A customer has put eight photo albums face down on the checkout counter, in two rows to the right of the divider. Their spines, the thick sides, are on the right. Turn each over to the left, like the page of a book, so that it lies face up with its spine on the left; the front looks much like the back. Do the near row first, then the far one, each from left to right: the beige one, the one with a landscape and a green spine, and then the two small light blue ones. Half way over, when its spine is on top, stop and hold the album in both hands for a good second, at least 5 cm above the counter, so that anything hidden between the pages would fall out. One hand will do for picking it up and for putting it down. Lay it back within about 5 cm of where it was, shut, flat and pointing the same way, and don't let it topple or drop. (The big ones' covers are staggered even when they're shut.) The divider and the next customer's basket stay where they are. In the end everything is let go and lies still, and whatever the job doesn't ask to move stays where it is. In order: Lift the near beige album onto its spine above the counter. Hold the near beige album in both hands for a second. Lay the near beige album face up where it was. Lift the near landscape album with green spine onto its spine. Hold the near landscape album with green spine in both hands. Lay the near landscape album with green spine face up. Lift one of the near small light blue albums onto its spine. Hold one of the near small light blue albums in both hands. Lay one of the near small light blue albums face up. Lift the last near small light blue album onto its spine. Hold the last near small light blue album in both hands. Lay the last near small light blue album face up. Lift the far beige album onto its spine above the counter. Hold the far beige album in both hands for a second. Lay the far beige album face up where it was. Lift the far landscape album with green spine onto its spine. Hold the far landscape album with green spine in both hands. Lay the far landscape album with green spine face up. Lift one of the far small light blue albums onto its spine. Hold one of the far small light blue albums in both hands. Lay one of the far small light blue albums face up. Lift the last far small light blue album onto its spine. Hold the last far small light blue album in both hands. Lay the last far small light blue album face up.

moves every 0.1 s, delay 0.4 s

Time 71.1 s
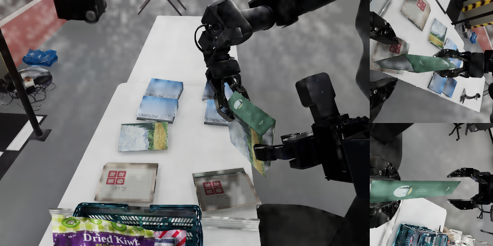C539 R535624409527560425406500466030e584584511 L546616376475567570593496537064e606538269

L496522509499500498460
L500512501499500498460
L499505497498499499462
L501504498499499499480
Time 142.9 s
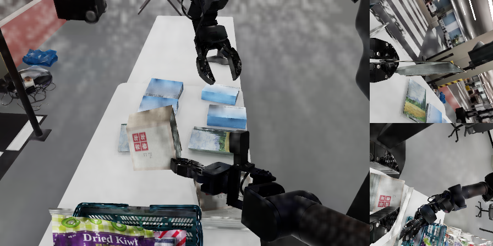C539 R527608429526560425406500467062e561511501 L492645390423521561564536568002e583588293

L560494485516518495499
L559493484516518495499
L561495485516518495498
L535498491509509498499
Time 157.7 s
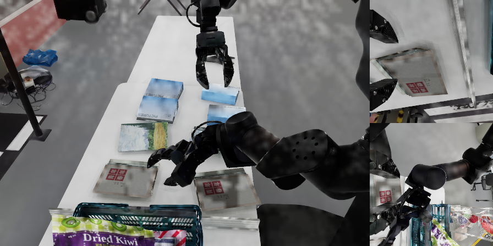C539 R519615430500554416402515510039e565516509 L477672409436573525439432541068e558591331

R484529504492543483500 L519439500492537513500
R485531504489544484500 L518443498493536514500
R485531503487544485500 L518446498493536515500
R486534503485544486500 L518456498494535516500
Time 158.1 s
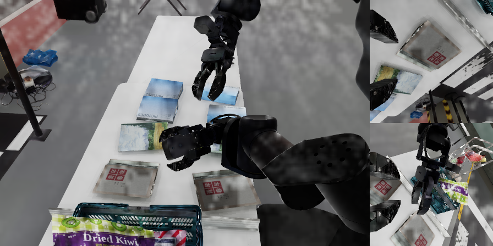C539 R511627435460553425435541564038e570526517 L486650410445568548481434572068e554573309

R486533502484544488500 L516463498496535516500
R487535501483544490500e491576474 L518475497497535516500
R487534500482544492500e498582466 L515480495499534517500
R485535503481545494500 L517488495500534517500e498481499
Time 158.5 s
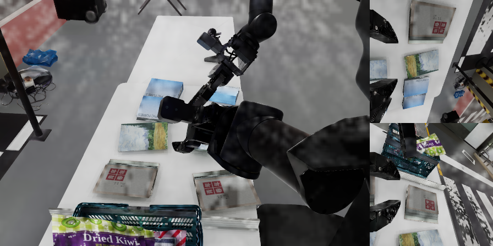C539 R503638438432554450488559579038e570541518 L494632410460565565527441576068e554557298

R484535504481546496500 L517492496501534517500e496485503
R483535505481546497500 L518497497501534517500
R483536508481547497500 L518499497502534517500
R484541513481548499500 L518500498503534517500
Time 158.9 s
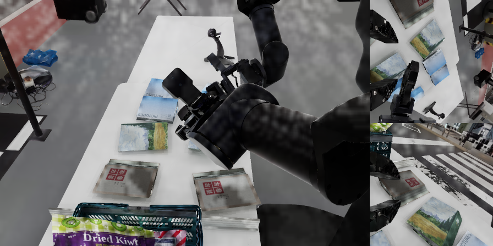C539 R496651441418555486541574553038e568570506 L503623409484560579574455549068e554547295

R486546514482549502500 L518501498503534517500
R497535513490531499500e521521432 L519502498503534517500
R507520511497512496500 L519502497503535517500
R504506508 L510501498501520510500
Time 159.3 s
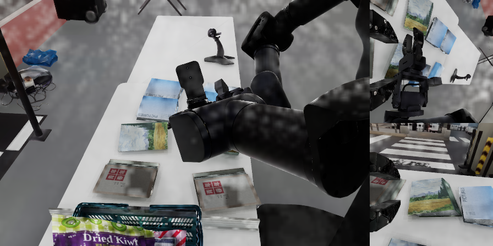C539 R487663442422558523559581497038e574598482 L512622408512557581597476503068e552545297

L500500500500505503500
L498499500
L499498500
L500498500
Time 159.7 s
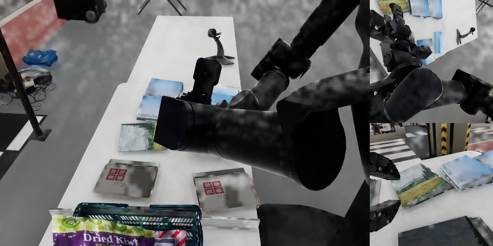C539 R485673446433561542552579468038e581607459 L520623407536559572590498457068e549546302

L500498500
L500498500
L500498500
hold
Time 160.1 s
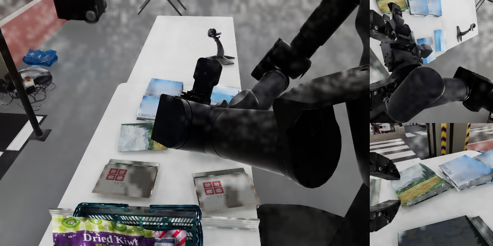C539 R485673446433562542553579468038e581607459 L520623406536560571589500455068e548546303

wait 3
R500511501500501500500
R500522503500503500500
R502529505500504499500
R502529505500504499500
R500520505
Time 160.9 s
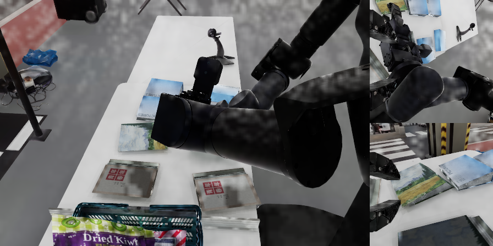C539 R484674446433561542552579468038e581607457 L520623407536560571589500455068e548546303

R493508505
R491503504
R491502506
R491502508
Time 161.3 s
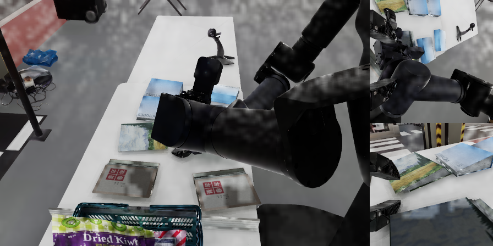C539 R485685447436562545551578465038e581606453 L520623407536560571589500455068e548546303

R491502509
R493500507
R495497504
R496493503
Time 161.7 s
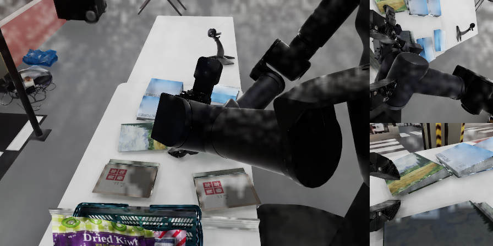C539 R482685449435561545551579465038e577605453 L520623407536560571589500455068e548546303

R495489502e504502501
R494482499502500504500e506504498
R498481497504500507500
R498479496505500508500
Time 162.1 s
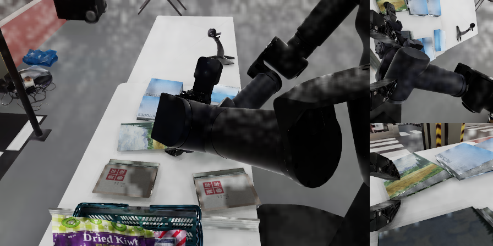C539 R480685450436562545552578465037e576604453 L520623407536560571589500455068e548546303

R498479495505500508500
R498486496503499505500
R497494496
R498497497
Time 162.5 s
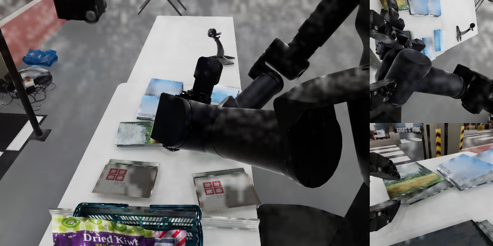C539 R478678451432554548545584469037e577604453 L520623407536560571589500455068e548546303

R498498498
R498498498
R498498498
R498498498
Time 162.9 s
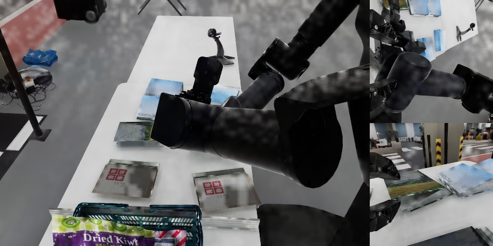C539 R478675450429550550542586472037e577604453 L520622406536560571589500455068e548546303

R499498498
R499499498
R499499498
hold
R500501501497492502490
R500504504494484504490
R505508512495482505492
R506509510495481504500e532506554
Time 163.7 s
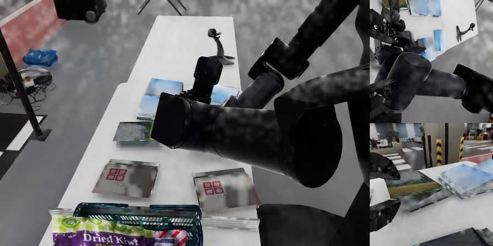C539 R478674450429550549542587472037e577605455 L520622406536560571589500455069e548546303

R502509507495484503500e528503540
R502513512496488502500
R494511510498494501500
R490511511
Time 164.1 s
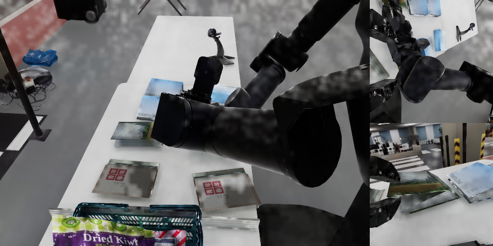C539 R476675450417548529541587474029e583607471 L520623407536560571589500455069e548546303

R492507506501501500471
R498504507501501500471
R503503505501501499480
R506504504500501498491e508504499
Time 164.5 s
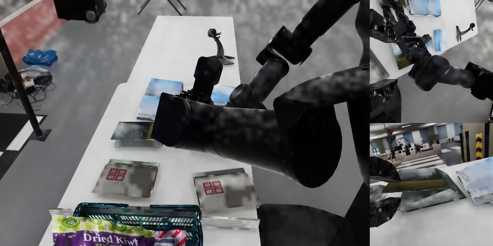C539 R474679452412546513543587476028e589607482 L520623407536560571589500455069e548546303

R506500503500500498491e509503501
R507497503500501499491
R509490498510496500491
R510484494521491500492
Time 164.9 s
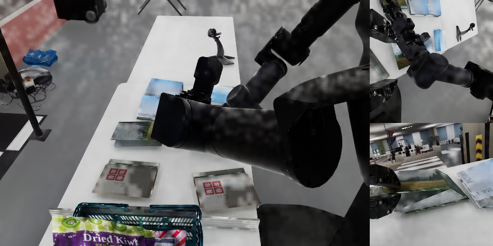C539 R473677452412545514541588477009e588607480 L520623407536560571589500455069e548546303

R511482490525487501493
R510480490525486504500
R510480497526484506500
R509480501527483508500
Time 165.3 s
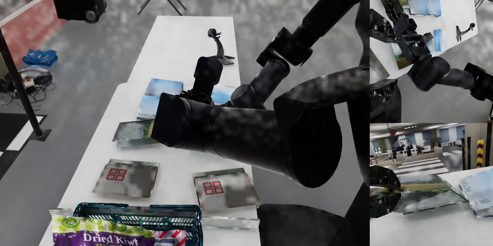C539 R475672451411543516542590492004e588606482 L520623407536560571589500455069e548546303

R508479505528483509500
R508480503528483509498
R510480504527482510498
R511480505527482510498
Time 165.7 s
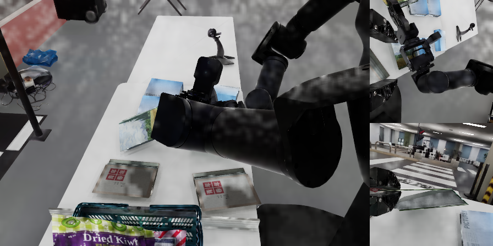C539 R479663448405531508532589533002e584602487 L520623407536560571589500455069e548546303

R515483509526482511498
R518483507524481512498e503482526
R529490510521481512498e513487527
R536495511518480512498
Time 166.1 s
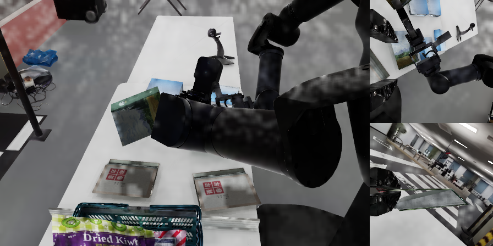C539 R483655446402518492507572569002e581595496 L520623407536560571589500455069e548546303

R549503512515479512498
R557505513512478514498
R562509513510477513498
R562510513510477513498
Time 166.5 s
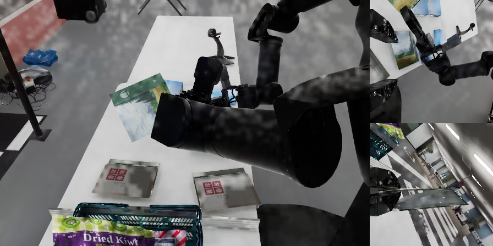C539 R492649446405507470477550584002e582590504 L520623407536560571589500455069e548546303

R562509513510477514498e529508505
R562509513511477514498e529509503
R559507516511478514498
R558506515510478514498
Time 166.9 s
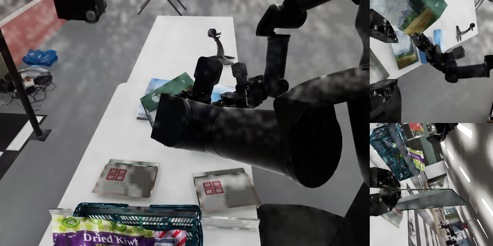C539 R518650448424495435437527573002e592590509 L520623407536560571589500455069e548546303

R533505510506488508498
R508503505503498502498
R498500504
R500500504
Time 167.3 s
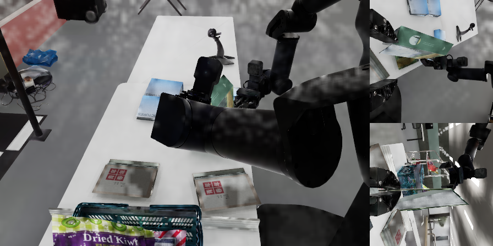C539 R545652451453493412411503546002e600594509 L520623407536560571589500455069e548546303

R500500504
R500500503
R500500503
hold
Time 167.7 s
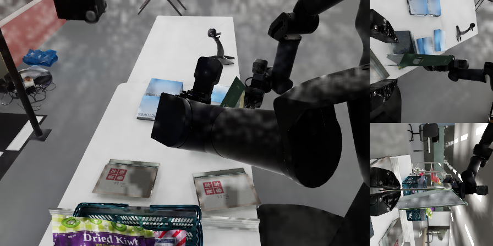C539 R547653451456494411410500545002e601595508 L520623407536560571589500455069e548546303

hold
hold
hold
L505509511
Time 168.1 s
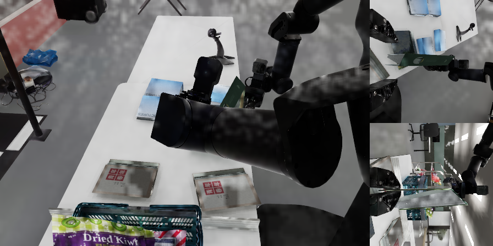C539 R547653452455494411411500545002e601595509 L520623407536560571589500455069e548546303

L510518522
L512518520
L511518518
Re510501502 L511521522
Re512501502 L511518519
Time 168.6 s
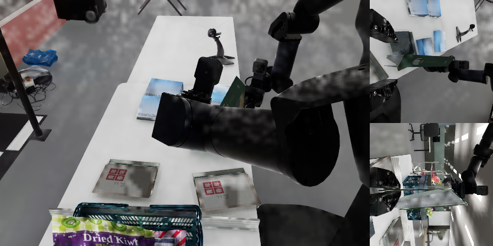C539 R547653452455494411411500545002e602595509 L522625411536560572589500455069e547548305

R497499502 L511518518
L510521522
R503501497 L511518519
R502500498 L506511510500500499460
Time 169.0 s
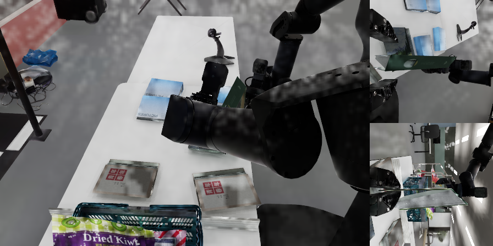C539 R547653452455494411411500545002e603595509 L527632419537560571589500455069e544552311

L501506504500499500460
Re510501501 L501503503500499500460
Re510502500 L502502503500500500477
R498499502 L503501503500501500486
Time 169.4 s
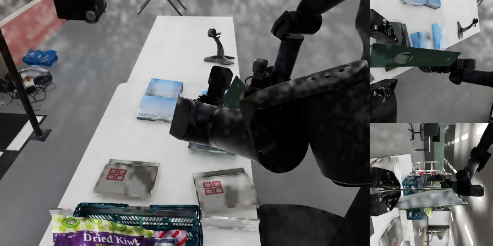C539 R547653452455494411411500545002e604595509 L530638425537560571589500455065e543555315

L502501502500501500486
R499500501500500500514 L502501501500500500486
R500500502500500500507 L503501501
R505501510 L504501501
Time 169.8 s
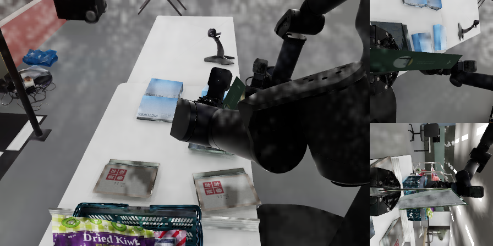C539 R547653452455494411411500545002e606595509 L529639426536560572590500456034e543556316

R509502519 L504501501
R507496521504501498540 L502501500
R506491518507500497540 L499500499500500500487
R500478512511499495540 L499499500500500500488
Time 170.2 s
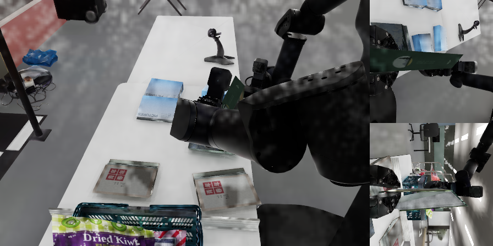C539 R548652453456493411410500544008e607594511 L529639426535560572590500456034e543556316

R498471502513499493530 L498499501501500500490
R494464502514499493519 L498499501501500500490
R494463498513498493510 L498499501500500500490
R497475497507498497500
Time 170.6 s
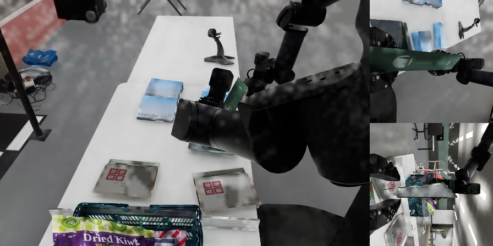C539 R549649459454503411411500546046e609582519 L531640426536560571589499455030e543556316

R493485488505499499500
R492495481506499497500
R492492486504499499500
R495498487
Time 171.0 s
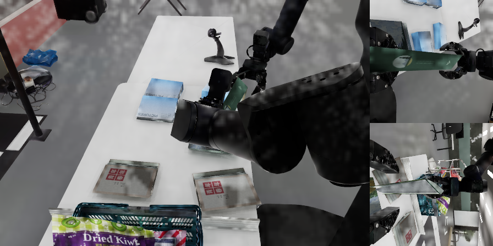C539 R547637461455521413411500546064e611560531 L530639426536560571589499455030e543556316

R496505488
R496505487
R497505490
R498504492
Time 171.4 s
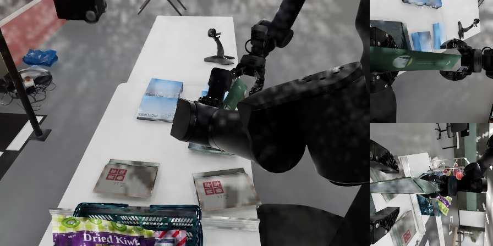C539 R543634455455527415411500546064e612554533 L530639426536560571589499455030e543556317

R499504493
R499504494
R499504494501498500460
R499504495501498500460
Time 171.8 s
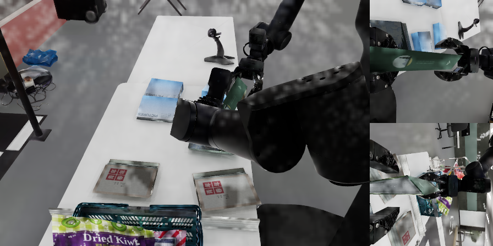C539 R541635451456527414411500546064e611556532 L530639426537560571589499455030e543556317

R500503496501499500461
R499504499502499500479
R499503500502499499488 L504500500
R499503500501499500488 L504500501
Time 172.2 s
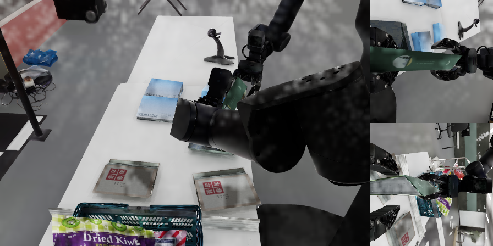C539 R540636449456526414411500546047e610557532 L530639426536560572589499455030e543556317

R500502501501500500488 L504499501
R500502501 L504499501
R500502501 L504500501
R499503501 L503500501
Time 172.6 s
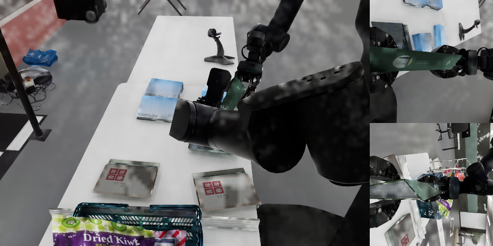C539 R540636448457527414411500545029e610557532 L529639426536560572590500456030e543556316

R499503501 L503500501
R499502501 L503500501
R499502501 L503499501
R499502501 L503499501
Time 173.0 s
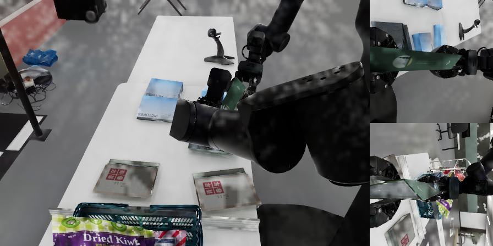C539 R540636448457527414411500545029e610557532 L529639426536560572590500456030e543556316

R499502501 L503499501
R499501501 L502499501
R499501501 L502499501
R499502501 L502499501
R499502501 L502499501
R499501501 L502499501
R499501501 L502499501
R499501501 L502499501
R499501501 L502499501
R499501501 L502499501
R499501501 L502499501
R499501501 L502499501
R499501501 L502499501
R499501501 L502499501500500500540
R499501501 L502499501500500500540
L499501500500500500532
L495502498499499501514
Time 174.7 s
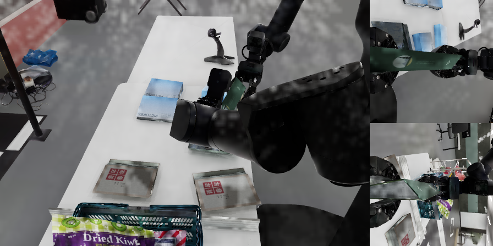C539 R541636448457527414411500545029e610557532 L529640426536560572590500456030e543556316

L495503497
L497502498
L498502498
L499501499
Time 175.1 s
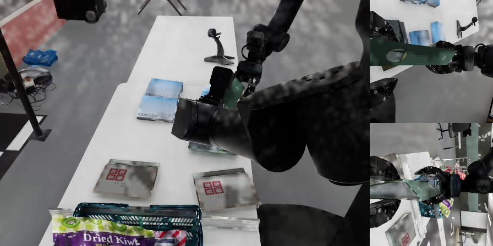C539 R540637448456528414411500545029e610557532 L531639427537559572589500454066e543556317

L492490486
L486478473
R489503502505502502490 L482471468
R477505504511503504490 L485471470
R459504506519506507490 L485472469
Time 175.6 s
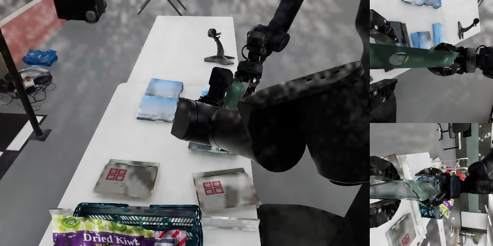C539 R540637448457528414411500545029e610557532 L530638425537560571589499455068e543555314

R448505508524508509490 L485471469
R442504511526509510490 L491482483
R444503506525508510490 L497493496
R443502504525508511490 L501499501
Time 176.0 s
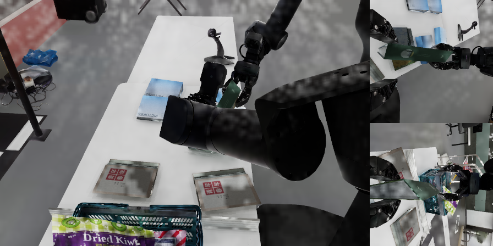C539 R532640450452539422413489548030e609556532 L522627411536560571589500455069e546549307

R444502504525508510490 L501499501
R445503504526508510490 L501499501
R445503505526508510490
R445504505526507510490e445518472
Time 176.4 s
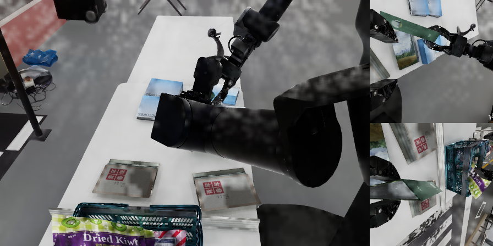C539 R510645456436558449423459549030e602557531 L520623406536560571589500455069e548546303

R443504507526508510490e441516463
R444510509527508509490
R447516509526508509490
R466524507517505506490
